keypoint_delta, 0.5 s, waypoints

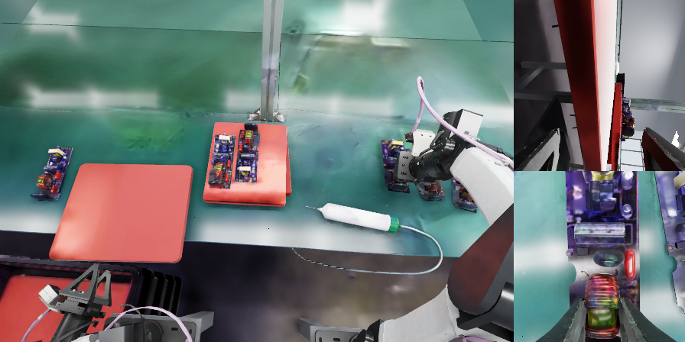R 383 616 298, 7 94 34, 98 -1 -18, 22. L -377 671 53, 18 14 97, 2 -99 14, 56. Camera 696, 0 90 44, 100 0 0

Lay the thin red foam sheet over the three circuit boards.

R422452497510494511481495519 L500500500500505499500496501
